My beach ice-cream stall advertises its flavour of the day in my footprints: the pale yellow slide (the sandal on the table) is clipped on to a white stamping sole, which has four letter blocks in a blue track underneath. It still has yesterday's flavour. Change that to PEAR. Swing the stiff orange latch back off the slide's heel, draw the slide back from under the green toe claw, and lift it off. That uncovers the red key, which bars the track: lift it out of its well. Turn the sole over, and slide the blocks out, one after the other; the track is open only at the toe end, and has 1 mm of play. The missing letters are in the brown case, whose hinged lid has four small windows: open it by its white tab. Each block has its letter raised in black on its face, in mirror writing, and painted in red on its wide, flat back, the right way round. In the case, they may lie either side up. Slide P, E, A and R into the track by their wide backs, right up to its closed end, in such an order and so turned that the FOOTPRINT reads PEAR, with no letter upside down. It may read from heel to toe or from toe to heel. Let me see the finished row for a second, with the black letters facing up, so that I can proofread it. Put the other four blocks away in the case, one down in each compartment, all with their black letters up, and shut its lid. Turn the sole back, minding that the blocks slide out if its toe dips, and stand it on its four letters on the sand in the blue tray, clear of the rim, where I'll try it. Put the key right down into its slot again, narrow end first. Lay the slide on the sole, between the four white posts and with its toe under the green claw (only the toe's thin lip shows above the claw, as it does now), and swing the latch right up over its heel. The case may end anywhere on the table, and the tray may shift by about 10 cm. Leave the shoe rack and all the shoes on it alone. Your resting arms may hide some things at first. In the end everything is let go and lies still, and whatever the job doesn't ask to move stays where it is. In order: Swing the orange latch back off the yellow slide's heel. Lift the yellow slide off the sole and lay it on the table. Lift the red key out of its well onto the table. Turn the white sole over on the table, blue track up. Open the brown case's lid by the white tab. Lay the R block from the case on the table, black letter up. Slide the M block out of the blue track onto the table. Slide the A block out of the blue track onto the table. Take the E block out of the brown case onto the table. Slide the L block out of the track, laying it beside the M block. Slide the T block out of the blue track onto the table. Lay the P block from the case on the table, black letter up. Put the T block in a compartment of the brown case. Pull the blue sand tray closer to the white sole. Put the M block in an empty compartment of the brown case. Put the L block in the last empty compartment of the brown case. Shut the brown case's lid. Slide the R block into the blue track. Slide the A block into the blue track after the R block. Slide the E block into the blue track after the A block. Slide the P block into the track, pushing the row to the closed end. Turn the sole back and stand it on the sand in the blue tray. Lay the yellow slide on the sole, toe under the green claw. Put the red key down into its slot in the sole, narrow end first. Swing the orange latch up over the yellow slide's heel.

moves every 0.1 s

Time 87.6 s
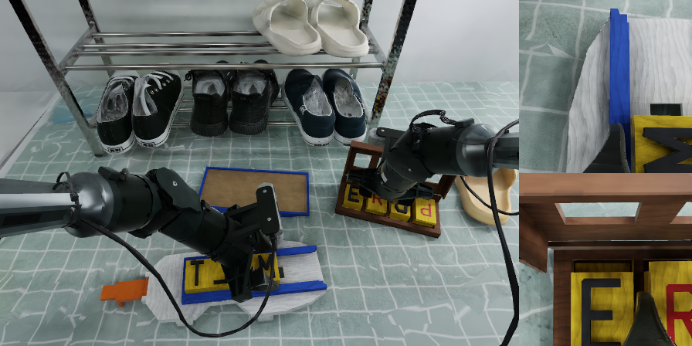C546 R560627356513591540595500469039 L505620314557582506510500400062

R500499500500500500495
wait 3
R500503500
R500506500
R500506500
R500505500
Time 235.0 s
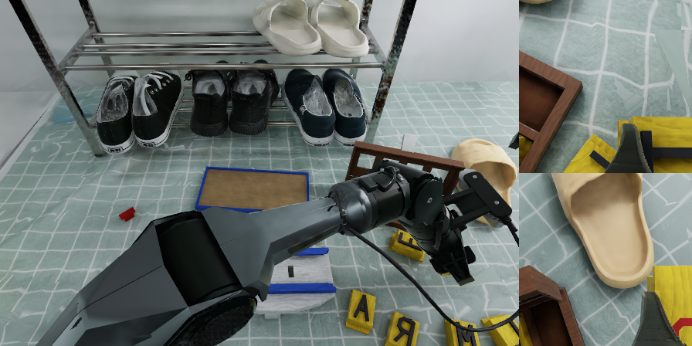C546 R611594337531587538578500438035 L580620319560579509515500401048

R500496500 L526511490500496500490
R500498500 L519512492500497500490
L513511493500497500490
L510511494
L507507495
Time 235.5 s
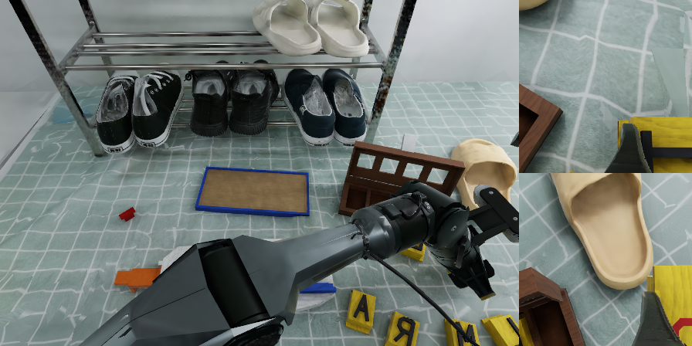C546 R611593337531587539578500437035 L586625317560579512520500402048

L505505496
L503505496
L503506497
L503508497
L503509496
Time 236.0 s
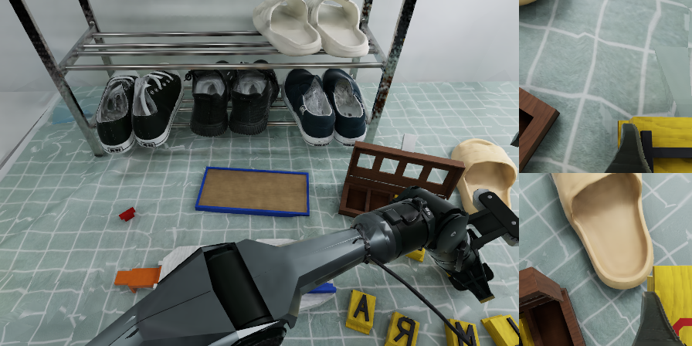C546 R611593337531587539578500437035 L587628317560579512520500402048

L502508496
L502506495
L502504495
L502502495
L502502495
L502502495
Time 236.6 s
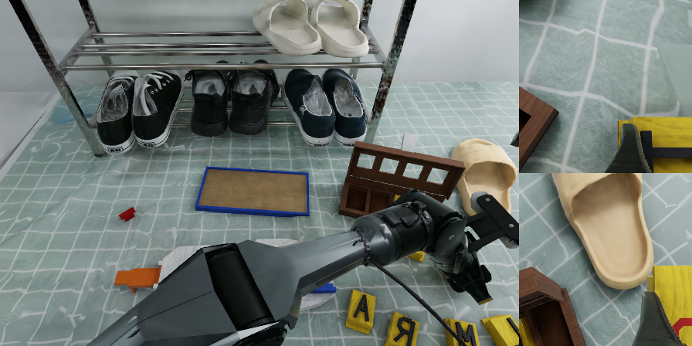C546 R611593337531587539578500437035 L587629317560579512520500402048

L501502496
L501501497
hold
hold
hold
hold
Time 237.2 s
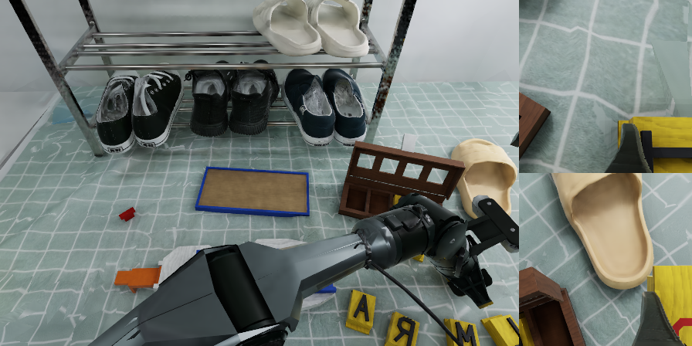C546 R611593337531587539578500437035 L587630316560579512519500402048

L500499500500500499514
L500499500500500499512
L500499500500500499507
L500497500
L500497501
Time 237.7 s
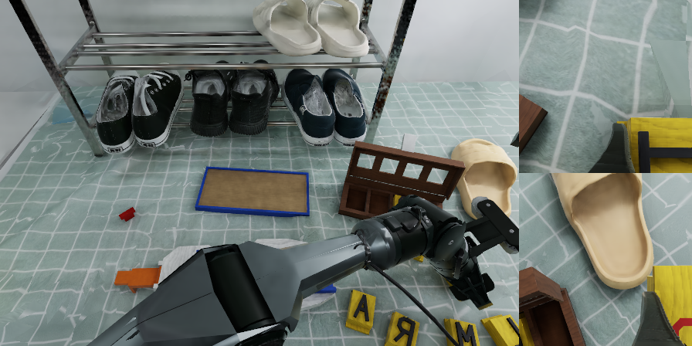C546 R611593337531587539578500437035 L587630316560579512519500402058

L500498501
hold
hold
L497485502499499500500
L495470504498497500500
L496473504498498500500
